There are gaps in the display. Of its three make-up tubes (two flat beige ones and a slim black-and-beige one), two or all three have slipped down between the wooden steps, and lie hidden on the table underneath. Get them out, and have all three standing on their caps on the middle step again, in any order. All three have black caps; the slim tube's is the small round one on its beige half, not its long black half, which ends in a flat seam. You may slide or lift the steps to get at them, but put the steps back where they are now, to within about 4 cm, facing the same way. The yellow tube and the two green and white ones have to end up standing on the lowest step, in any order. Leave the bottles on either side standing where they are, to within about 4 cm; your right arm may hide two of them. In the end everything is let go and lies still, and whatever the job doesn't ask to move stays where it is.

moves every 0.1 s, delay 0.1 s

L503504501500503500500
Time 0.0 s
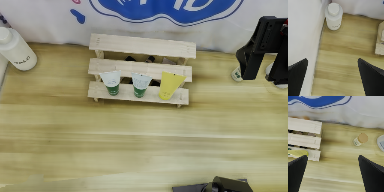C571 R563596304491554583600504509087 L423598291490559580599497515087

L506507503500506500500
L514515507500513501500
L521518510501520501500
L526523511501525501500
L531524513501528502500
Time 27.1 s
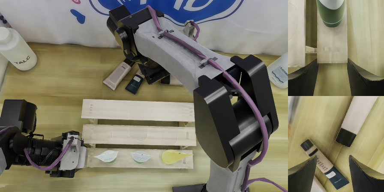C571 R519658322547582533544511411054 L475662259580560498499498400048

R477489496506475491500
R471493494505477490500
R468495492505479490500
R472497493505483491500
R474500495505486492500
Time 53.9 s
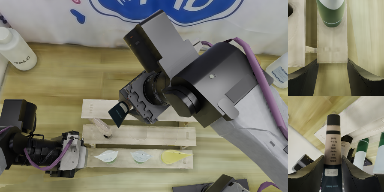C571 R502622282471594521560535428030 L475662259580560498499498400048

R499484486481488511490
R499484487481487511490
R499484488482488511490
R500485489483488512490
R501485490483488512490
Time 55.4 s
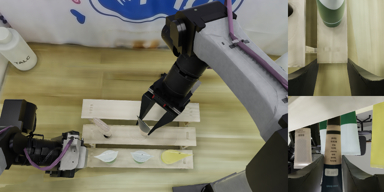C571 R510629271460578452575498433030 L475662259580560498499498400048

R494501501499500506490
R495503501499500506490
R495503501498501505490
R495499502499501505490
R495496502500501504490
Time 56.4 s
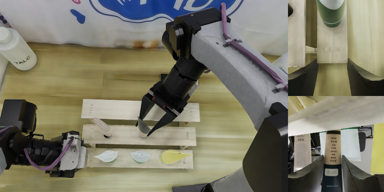C571 R510632271457575450575499434030 L475662259580560498499498400048

R497496502
R498497502
R498497502
R499498501
R499498501
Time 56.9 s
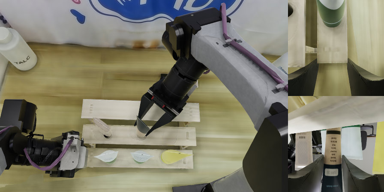C571 R509631271455574450574500433030 L475662259580560498499498400048

R499498501
R499498501
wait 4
R500501500
R501503500
R501506500
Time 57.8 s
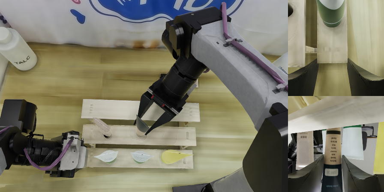C571 R509631272454574451574501433030 L475662259580560498499498400048

R501508498
R501509496
R502509494497500499490
R503510493496500498490
R503509493496500498490
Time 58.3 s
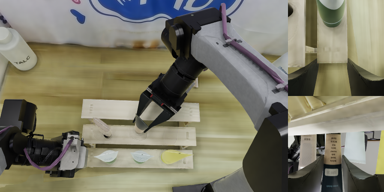C571 R508633273454575453574504433030 L475662259580560498499498400048

R503508493496500498490
R503507493496500498490
R503506493496500498490
R503506493496500498490
R503505495497500499490
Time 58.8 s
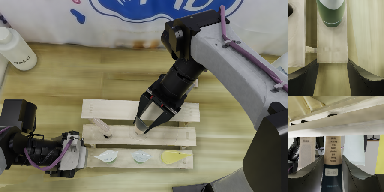C571 R509634272454575452574503433030 L475662259580560498499498400048

R502503497
R501502498
hold
hold
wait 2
R501501500499500499521
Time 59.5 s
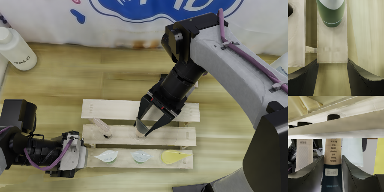C571 R509634271454574451574502433030 L475662259580560498499498400048

R501501500499500499521
R500501500500500499517
hold
hold
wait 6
R504496505501500499500
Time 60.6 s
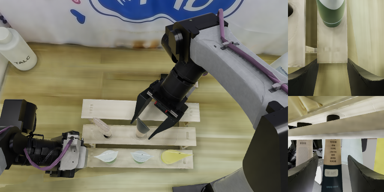C571 R509635271455574451574501433050 L475662259580560498499498400048

R508492509503500497500
R513484518508498496500
R517479528513497496500
R516483529518494499500
R513490525520491501500
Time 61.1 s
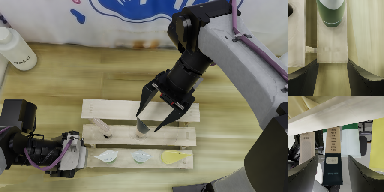C571 R513630276458579456574502433050 L475662259580560498499498400048

R509495520522488504500
R506496520524486507500
R505495519526485509500
R504491517527485510500
R504490516527485510500
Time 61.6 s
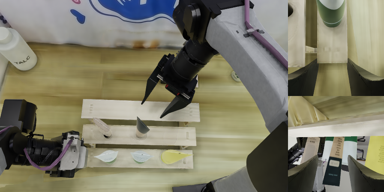C571 R515631284458586471581521445050 L475662259580560498499498400048

R504491514526485510500
R504494512525484509500
R504495510524484509500
R504495510524484509500
R504494510524484510500
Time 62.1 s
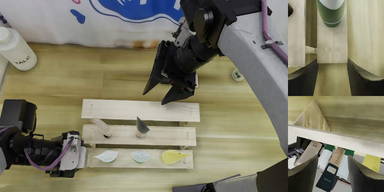C571 R516632292451587494585545473050 L475662259580560498499498400048

R504495509524483510500
R503496509523482511500
R508501510522480509505
R511505511522479508505
R516510512522477507500
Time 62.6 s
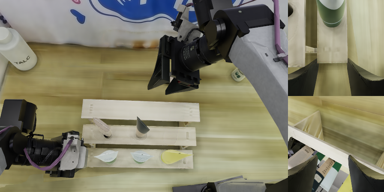C571 R520635299444582507583556502054 L475662259580560498499498400048

R518512512522476507500
R518514514523475506500
R518518515522474506500
R517521515521474505500
R518523515521474505500
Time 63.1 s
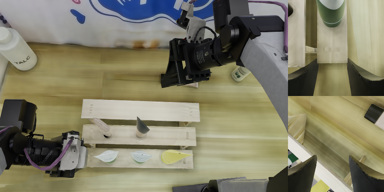C571 R529643306438578512576555536055 L475662259580560498499498400048

R517521515522474505500
R516520515522474506500
R513517514523474507500
R510515514523474507500
R506511512523475508500
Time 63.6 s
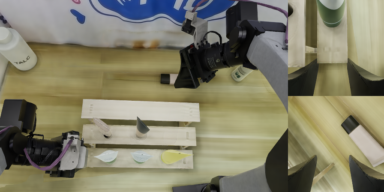C571 R537651311433573512562546563055 L475662259580560498499498400048

R503508512523475509500
R502506511524475510505
R501505511524476510505
R500503512524477510500
R500500512523479509500
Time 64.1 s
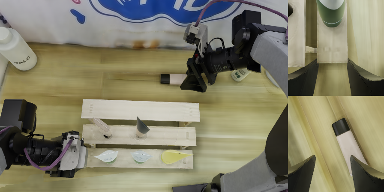C571 R540657315425565508536530588059 L475662259580560498499498400048

R499497513520482508500
R499495516520484508500
R500494517519485508500
R501495516518486508500
R500495516517488507500
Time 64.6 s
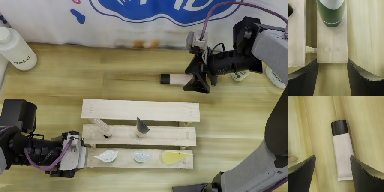C571 R541660316420560502516518597059 L475662259580560498499498400048

R499495516517490507500
R498493513513493506500
R498492511509496505500
R498491510507498505500
R498491510505499504500
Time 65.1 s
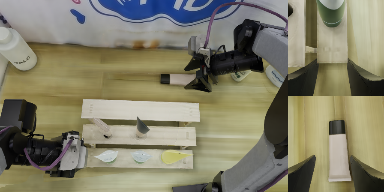C571 R542660317418557501507508599059 L475662259580560498499498400048

R498492509504500504500
R498492509504500504500
R498494507503500504500
R499496504502500503500
R499498502
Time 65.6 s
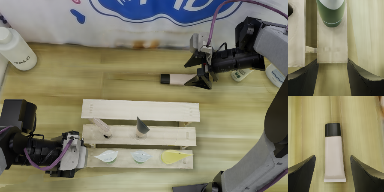C571 R541659320416554503507505600059 L475662259580560498499498400048

hold
hold
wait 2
R499505499
R498510499
R496515498
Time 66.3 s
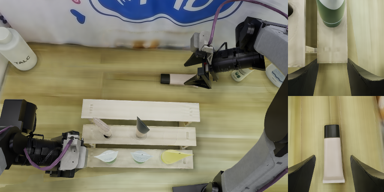C571 R541659320416554504507503600059 L475662259580560498499498400048

R494519496498501500500
R493520492496502500500
R492518489495501500500
R491516489494501500500
R491515489495500501500
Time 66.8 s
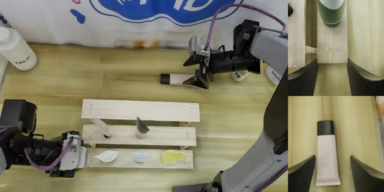C571 R541664322416554507508500600059 L475662259580560498499498400048

R491514489494500501500
R491514490495500501500
R491513491496500500500
R491511490495500500500
R492508489495500500500
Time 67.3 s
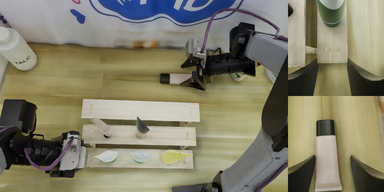C571 R540667322416554507508501600059 L475662259580560498499498400048

R494507490495500500500
R495507490496499500500
R495507490496499500500
R495506491497499500500
R495505492497499500500
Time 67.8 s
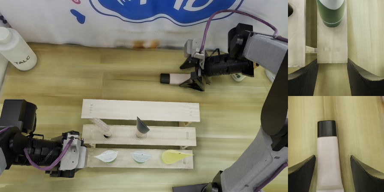C571 R539668321416554505508503600059 L475662259580560498499498400048

R497503495
R499502498
R500501498
R500501498
R500501498
R500501499
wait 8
R501501499499500499468
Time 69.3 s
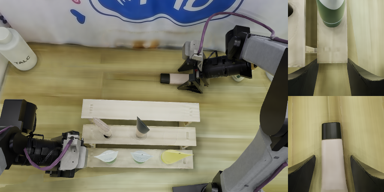C571 R538668320416554504508504600059 L475662259580560498499498400048

R501501499500500499468
R501501500500500499481
R501501499500500499491
R501501499500500499492
R501501499500500499492
